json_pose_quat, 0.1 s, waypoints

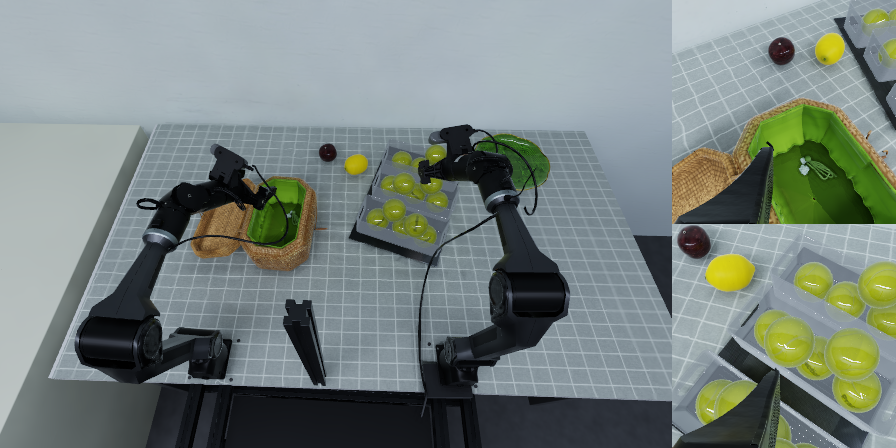R 421 -256 248, 64 16 -76, 24 -97 0, 91. L 350 194 266, 69 -42 -59, -52 -85 0, 91. Camera -166 -21 934, 52 2 -86, 3 -100 -1
{"right": {"position": [0.421, -0.256, 0.248], "rotation": [0.042, -0.930, -0.113, -0.347], "gripper": 0.091}, "left": {"position": [0.350, 0.194, 0.266], "rotation": [0.124, 0.859, -0.242, 0.434], "gripper": 0.091}}

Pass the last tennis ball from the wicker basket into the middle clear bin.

{"done": true}
